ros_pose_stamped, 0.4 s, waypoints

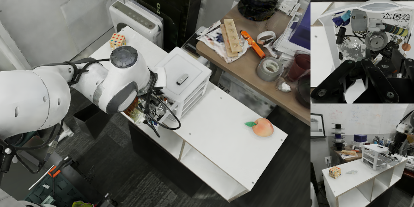R 549 4 470, 23 0 -97, 1 100 0, 40. Camera 215 -326 1333, 35 31 -89, 67 -75 0
pose: {position: {x: 0.5492, y: 0.0038, z: 0.4700}, orientation: {x: 0.007, y: 0.993, z: 0.001, w: 0.116}}
gripper: {position: 0.0397}

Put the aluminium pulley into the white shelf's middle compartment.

pose: {position: {x: 0.5518, y: 0.0009, z: 0.4266}, orientation: {x: 0.007, y: 0.993, z: 0.001, w: 0.118}}
